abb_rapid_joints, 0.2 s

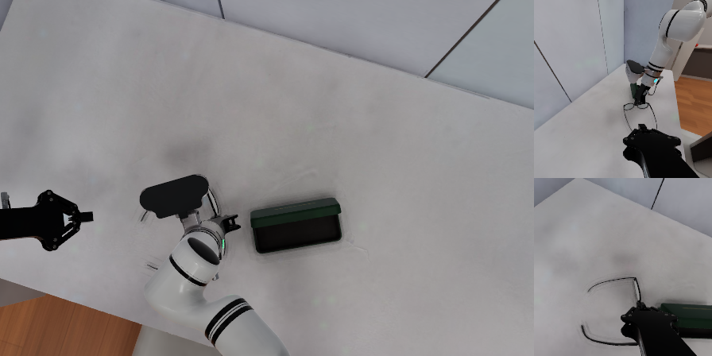R joints 90 127 -138 -33 -118 -62 215, 360 76 48, 21 6 -98, 51 -86 6, 3. L joints -8 -102 51 76 105 106 -98, 306 260 175, 33 -69 -64, -90 -43 0, 0. Camera 364 -33 1004, 10 5 -99, 29 -96 -2
T_ROB_R: MoveAbsJ [89.8,126.9,-138.2,-32.9,-117.7,-62.0,214.6], vmax, fine, tool0;
T_ROB_R: g_MoveTo 3.2;
T_ROB_L: MoveAbsJ [-7.8,-101.5,50.8,76.2,105.3,105.9,-97.8], vmax, fine, tool0;
T_ROB_L: g_MoveTo 0.0;

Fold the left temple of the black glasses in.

T_ROB_R: MoveAbsJ [89.8,125.5,-138.1,-35.4,-117.7,-63.5,215.9], vmax, fine, tool0;
T_ROB_R: g_MoveTo 0.0;
T_ROB_L: MoveAbsJ [-9.6,-102.2,51.7,75.3,106.4,104.3,-98.4], vmax, fine, tool0;
